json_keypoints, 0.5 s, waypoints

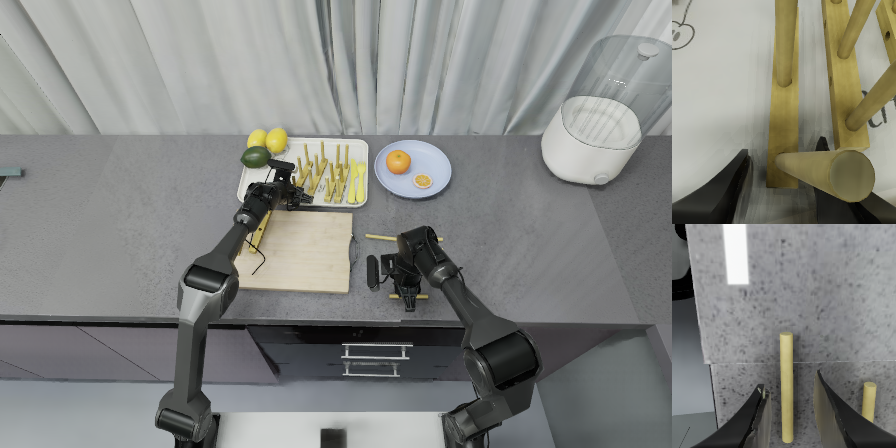R 277 -172 51, 4 1 -100, 100 0 4, 24. L 589 104 23, 64 -20 -74, -32 -95 -3, 33. Camera -137 -38 942, 56 2 -83, 0 -100 -3
{"right": {"points": [271.9, -172.9, 170.7, 254.7, -171.7, 50.0, 298.5, -171.7, 51.7]}, "left": {"points": [511.7, 128.3, 112.1, 580.0, 79.1, 22.5, 597.3, 129.6, 23.8]}}

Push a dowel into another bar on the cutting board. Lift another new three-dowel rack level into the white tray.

{"right": {"points": [271.6, -172.4, 170.2, 255.5, -171.9, 49.4, 298.1, -171.6, 51.2]}, "left": {"points": [500.9, 133.6, 135.3, 567.6, 83.7, 44.8, 585.2, 135.7, 45.7]}}
